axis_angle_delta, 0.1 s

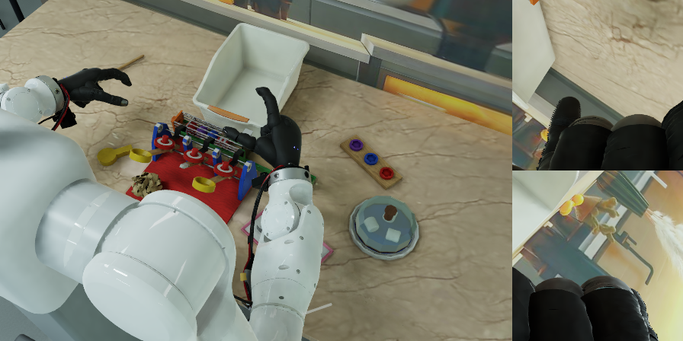R 442 -82 199, 11 99 -4, -99 11 -7, 92, tips -65 -86 196, -55 -201 192, -18 -125 116, -7 -127 104, 11 -118 94. L 433 237 124, 35 -82 -46, 83 50 -26, 74, tips -41 105 216, -31 193 198, -20 130 109, -8 128 98, 9 125 91. Camera -151 -400 964, 52 26 -81, 44 -90 0

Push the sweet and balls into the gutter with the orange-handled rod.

left position: -0.5 2.0 -0.6; rotation: 0.75 0.48 0.46 5.1; gripper: 6.4; thumb: 0.4 0.4 0.0; index: 0.4 -0.4 0.0
